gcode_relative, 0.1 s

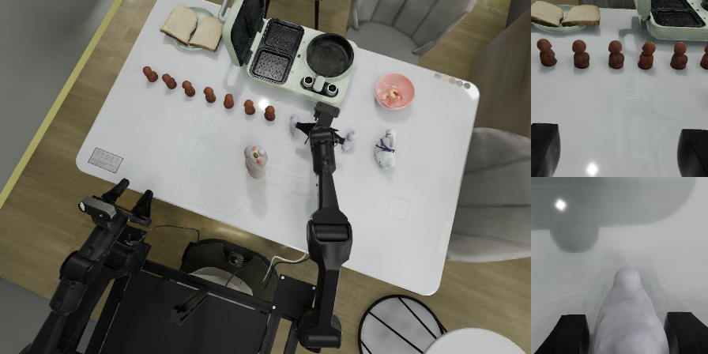R 578 -128 35, 50 0 -87, 0 -100 0, 36. L 181 286 201, 95 -3 -31, -3 -100 0, 56. Camera 177 -74 944, 20 7 -98, 34 -94 0

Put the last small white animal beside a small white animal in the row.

T1 G91 G1 X-2.7 Y-0.2 Z6.8 A0.0 B0.0 C0.0 S54.5
T2 G91 G1 X0.0 Y0.0 Z0.0 A0.0 B0.0 C0.0 S55.9
